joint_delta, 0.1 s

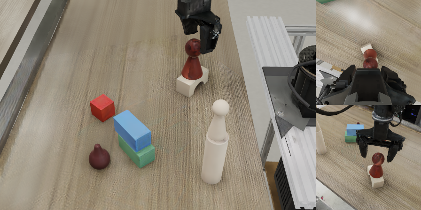R joints -11 -14 39 -2 65 -38, 211 -41 110, -2 1 -100, 45 -89 -1, 48. Camera 266 493 460, 2 -72 -69, -100 -2 0

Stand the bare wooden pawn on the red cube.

R577450441497592566501
